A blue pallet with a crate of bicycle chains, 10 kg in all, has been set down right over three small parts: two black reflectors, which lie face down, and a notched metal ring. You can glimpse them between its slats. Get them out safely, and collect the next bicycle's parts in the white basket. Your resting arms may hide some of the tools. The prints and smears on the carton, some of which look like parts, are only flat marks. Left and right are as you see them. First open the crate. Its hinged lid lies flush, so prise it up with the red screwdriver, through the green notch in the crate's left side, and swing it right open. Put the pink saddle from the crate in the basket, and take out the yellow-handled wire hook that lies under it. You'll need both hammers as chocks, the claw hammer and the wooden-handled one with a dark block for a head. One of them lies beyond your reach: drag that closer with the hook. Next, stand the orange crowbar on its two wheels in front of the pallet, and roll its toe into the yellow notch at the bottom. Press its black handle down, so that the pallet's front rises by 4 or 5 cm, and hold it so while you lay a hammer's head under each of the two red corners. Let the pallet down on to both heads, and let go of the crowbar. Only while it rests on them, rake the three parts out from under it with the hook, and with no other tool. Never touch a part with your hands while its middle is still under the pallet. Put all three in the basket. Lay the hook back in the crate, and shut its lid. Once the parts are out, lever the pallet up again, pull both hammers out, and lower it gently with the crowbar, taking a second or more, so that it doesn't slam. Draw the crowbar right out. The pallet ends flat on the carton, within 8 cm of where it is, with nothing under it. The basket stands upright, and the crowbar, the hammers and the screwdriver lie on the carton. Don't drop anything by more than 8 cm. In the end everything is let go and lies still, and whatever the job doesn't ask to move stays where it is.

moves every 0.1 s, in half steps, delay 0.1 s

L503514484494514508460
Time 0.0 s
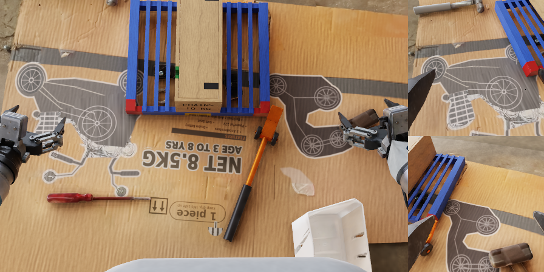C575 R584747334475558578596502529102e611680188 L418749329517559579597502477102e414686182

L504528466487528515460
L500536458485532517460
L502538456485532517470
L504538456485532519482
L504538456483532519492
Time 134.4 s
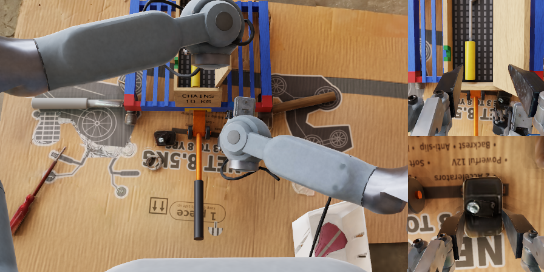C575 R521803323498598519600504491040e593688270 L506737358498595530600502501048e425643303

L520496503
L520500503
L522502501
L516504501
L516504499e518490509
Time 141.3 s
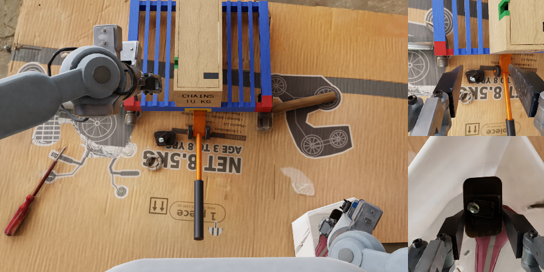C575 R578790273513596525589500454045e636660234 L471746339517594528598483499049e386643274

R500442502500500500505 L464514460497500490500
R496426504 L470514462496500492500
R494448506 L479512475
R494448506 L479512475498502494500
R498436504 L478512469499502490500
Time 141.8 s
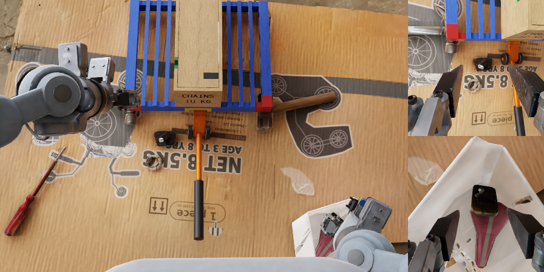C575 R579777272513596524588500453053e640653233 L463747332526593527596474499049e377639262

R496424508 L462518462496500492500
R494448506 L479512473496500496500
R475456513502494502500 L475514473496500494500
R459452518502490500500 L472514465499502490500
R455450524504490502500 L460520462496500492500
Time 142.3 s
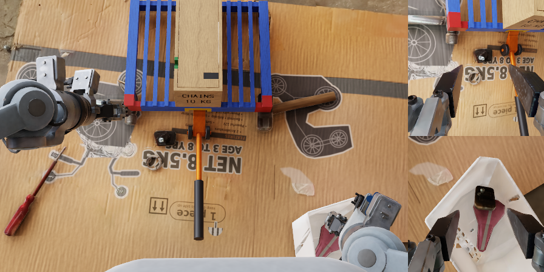C575 R576764273513596525590500455053e642648233 L457749326532591526595467499049e373637254

R439472525504484502500 L466518462496500492500
R433488527506480500500e480554507 L464518466496500492500
R427496526506480504500e476558507 L462520464496498492500
R433502521504480502500 L462518464496498492500
R433504525504478500500 L462518462496500492500
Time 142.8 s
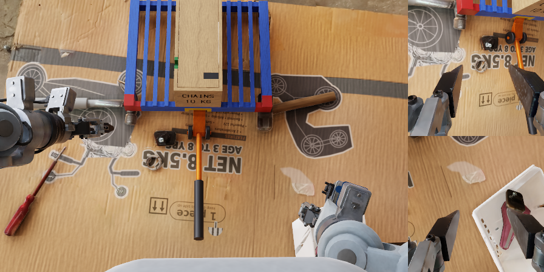C575 R561759279507595530595502470053e638657236 L449752318540588524591459499049e370633244

R431504524504478502500 L462518464496500492500
R435504527504480500500 L460518464496500492500
R435506527504480500500 L460520464496500492500
R432504529506478500500 L460520464496500492500
R434504529506478500500 L460520464496500492500
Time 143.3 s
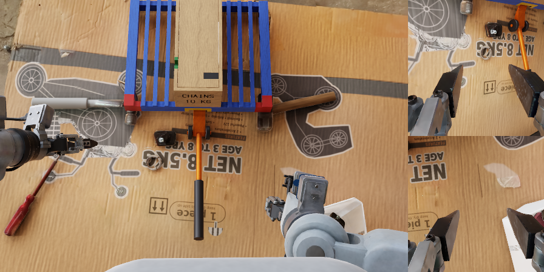C575 R544759285500594534599504489053e630669241 L440755310548585523587451499049e368630237

R431504526504478500500 L458518462496498492500
R437504527504480500500e461540518 L460518464496498492500
R436504529506480500500e461538516 L460520464496500492500
R433506527506480500500 L458520464498500492500
R433506527504478500500 L458520464498500492500
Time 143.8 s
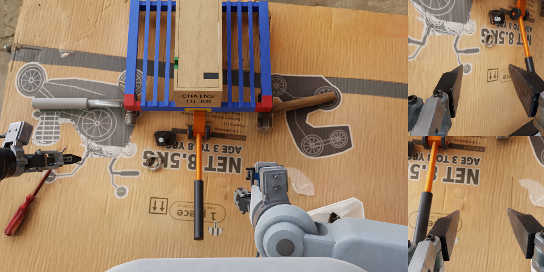C575 R527760291493592537600504509053e621679247 L432757302555580521582443499049e367628233

R434504529504478500500 L473514475
R434504531506478500500 L487510489
R435504527506480502500 L498504496
R435506527506480500500e459524522 L498504496
R432508529506478500500e457522528 L498504496
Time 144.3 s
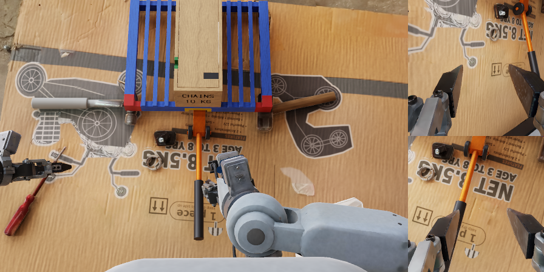C575 R510762297484591539596505529053e611685255 L428759299558579521581441500049e367627232

R433508527504480500500 L498504496
R439514527504480498500 L500502496
R435522525506478500500
R441524525506478500500
R447536519504478498500e463492552
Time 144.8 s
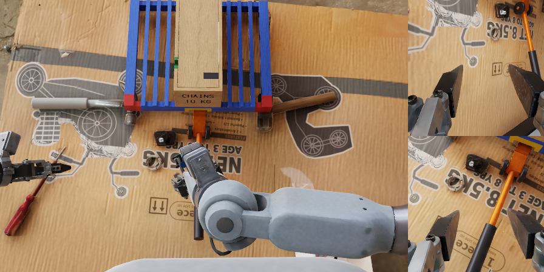C575 R493765302475589538588504547053e600689262 L427759299557579521581441500049e367627232

R449544519506478498500e461488554
R455548518506480498500
R461556514506480498500
R465560512506480498500
R472558509504482498500e468490536
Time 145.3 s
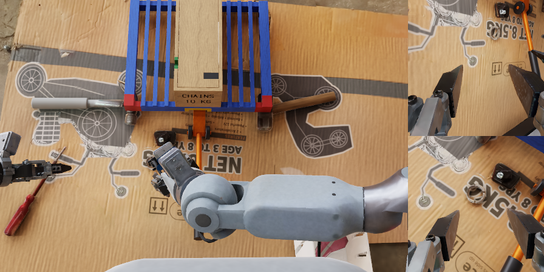C575 R480776305467587537577502563053e592688271 L428759299558579521581441500049e367627232

R484536509502488498500e476486533
R491530514504490498500
R489530511504492500500
R492532508
R493524510502496498500
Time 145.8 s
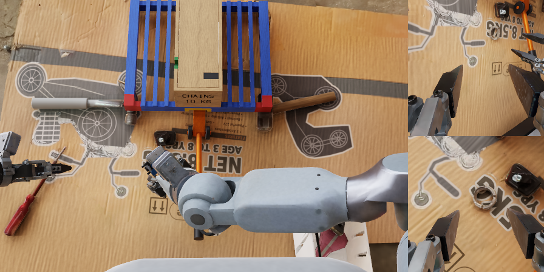C575 R475787306464586535571501571053e586687276 L428759299558579521581441500049e367627232

R494520508502496498500e485494515
R494516506500496500500e487494515
R494514508502496500500
R495514510
R494514506500496500500
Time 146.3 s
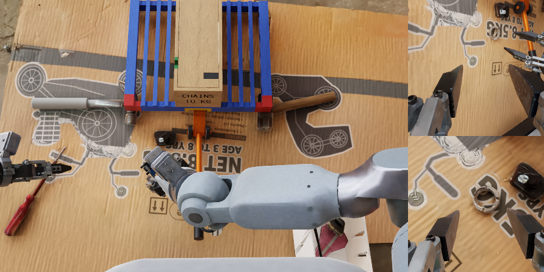C575 R474791307463586535568500573053e584687278 L428759299558579521581441500049e367627232

R494512504
R498506506
R498500506
R498498504
R498498504
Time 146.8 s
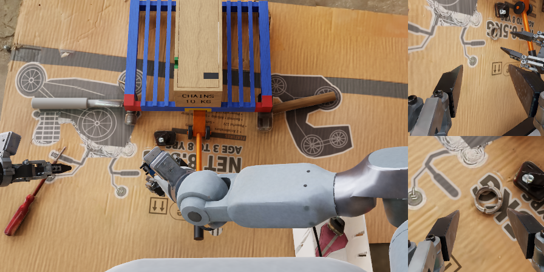C575 R473793307462586534567501574053e582687278 L428759299558579521581441500049e367627232

R498498504
R498498504
R498498504
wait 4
R500506502
R500512504
R500514504
R500514504
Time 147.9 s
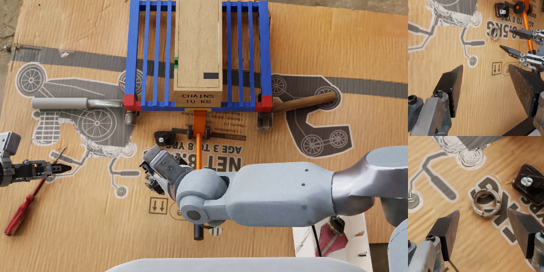C575 R473794308462586534567500574053e581687278 L428759299558579521581441500049e367627232

R500516502
R500516502
R500518500
R500516502500498500500
R500512498
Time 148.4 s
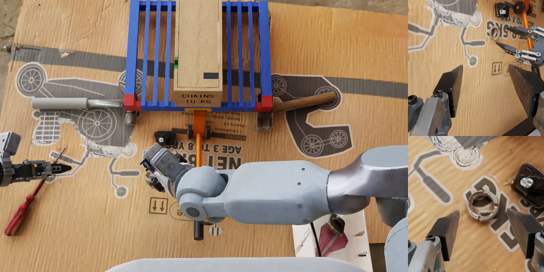C575 R473797310462586534567500574053e580687278 L428759299558579521581441500049e367627232

R498510500
R494510502
R494514502
R496514502e491512488
R496516498e493514486
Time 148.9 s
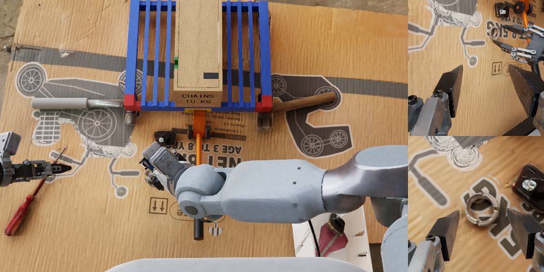C575 R472799311462586534567499575053e578688278 L428759299558579521581441500049e367627232

R498518494
R500512494
R500512496
R500500500
R500500500500500500500
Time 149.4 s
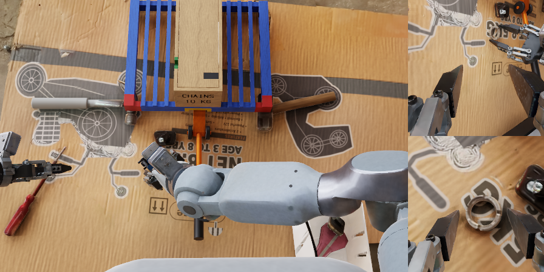C575 R471801312462586535567500575054e577689277 L428759299558579521581441500049e367627232

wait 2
R502500498
hold
R502500498500500500460
R502500498500500500460
R500498498500500500460
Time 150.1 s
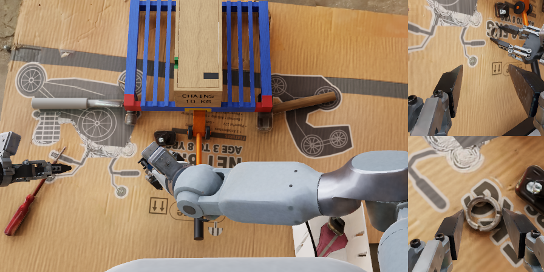C575 R471801312461586535567500575038e577689277 L428759299558579521581441500049e367627232

R500500498500500500464
R500500498500500500464
R500500498500500500464
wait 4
R504454498498502500490
R508408496498504500490
R500376502498516502490
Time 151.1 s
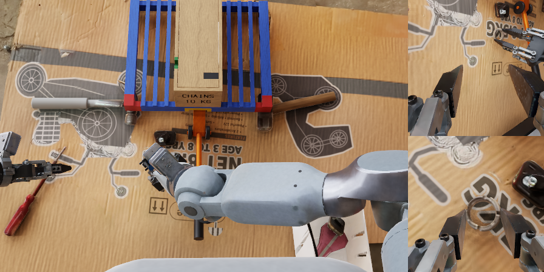C575 R473796311463587534568499574038e579689277 L428759299558579521581441500049e367627232

R496372498494526500490
R507380484492530502490
R523388475492530502490
R540422470492524502490
R538446470494520504490e534488496
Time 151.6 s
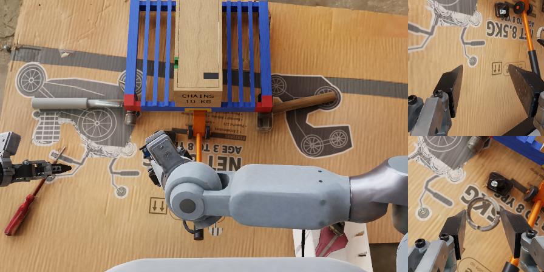C575 R480767308474589537584502554038e589688273 L428759299558579521581441500049e367627232

R552472469494520500490e536486496
R552476471496516500490
R556486469494518502490
R558492465492518502490
R558494465494518500490
